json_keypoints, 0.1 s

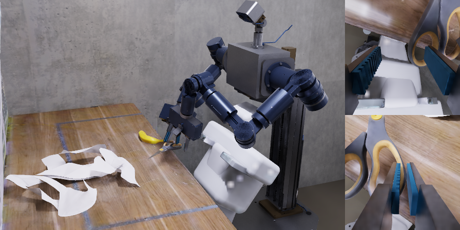R 480 69 84, 54 34 -77, 52 -85 0, 7. L 442 155 90, 1 -29 -96, 36 -89 28, 47. Camera 1039 1677 825, -32 -88 -34, -94 34 0
{"right": {"points": [414.7, 28.8, 176.8, 472.6, 80.8, 84.4, 486.8, 57.7, 84.3]}, "left": {"points": [440.8, 189.9, 205.2, 453.8, 124.9, 99.7, 429.4, 184.6, 81.2]}}

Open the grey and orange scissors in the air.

{"right": {"points": [414.6, 28.9, 176.7, 474.4, 77.8, 84.3, 484.8, 60.8, 84.2]}, "left": {"points": [439.5, 186.9, 195.7, 452.6, 122.1, 90.2, 429.1, 181.0, 71.8]}}
